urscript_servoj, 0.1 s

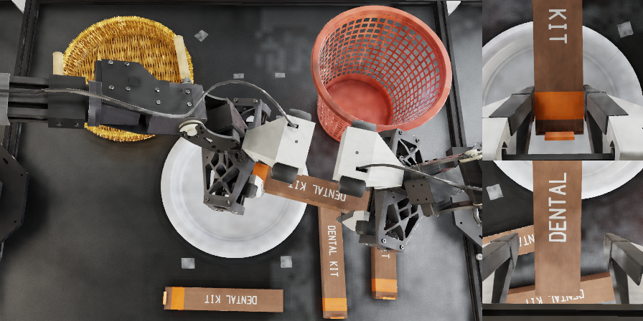R joints 11 -22 45 -16 45 34, -18 -156 157, 11 42 -90, 97 -24 0, 65. L joints 5 14 7 -12 47 26, 10 -35 150, -12 -41 -90, -97 26 1, 34. Camera -155 2 803, 28 -1 -96, 0 -100 1
servoj([0.1904, -0.3901, 0.7869, -0.2845, 0.7845, 0.6011]) # right
rq_move(0) # right
servoj([0.0837, 0.2488, 0.1145, -0.2045, 0.8200, 0.4523]) # left
rq_move(119) # left

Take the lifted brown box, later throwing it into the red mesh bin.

servoj([0.0863, 0.2435, 0.1006, -0.2104, 0.8131, 0.4589]) # left
rq_move(255) # left
